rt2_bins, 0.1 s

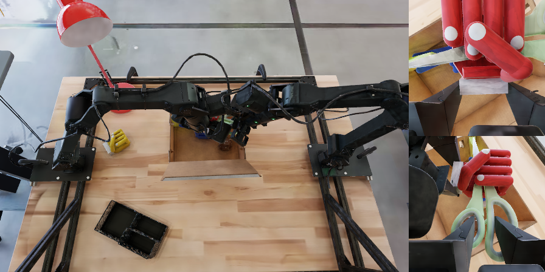R 90 -101 157, 21 50 -84, 91 -42 -2, 24. L 81 -9 126, 14 -21 -97, -51 -85 11, 49. Camera -253 8 834, 40 -2 -92, -2 -100 1

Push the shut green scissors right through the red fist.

0 128 128 128 129 129 127 138 128 128 128 128 128 128 238
